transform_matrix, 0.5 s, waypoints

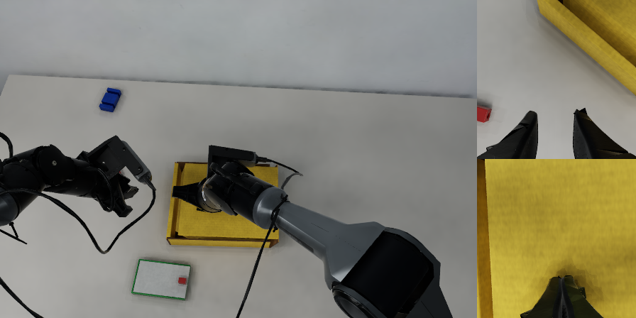R 305 53 66, 25 26 -93, 3 -97 -26, 0. L 303 200 111, 29 -30 -91, -72 -69 0, 22. Camera 14 -31 821, 45 3 -89, 6 -100 0
right matrix: 0.968 0.035 0.249 0.305 -0.031 -0.966 0.257 0.053 0.249 -0.256 -0.934 0.066; gripper: 0.000
left matrix: 0.626 -0.725 0.286 0.303 -0.658 -0.689 -0.304 0.200 0.418 0.002 -0.909 0.111; gripper: 0.022

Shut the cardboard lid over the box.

right matrix: 0.968 0.025 0.251 0.307 -0.042 -0.966 0.257 0.052 0.249 -0.259 -0.933 0.063
left matrix: 0.626 -0.725 0.286 0.303 -0.659 -0.688 -0.304 0.200 0.418 0.002 -0.909 0.111
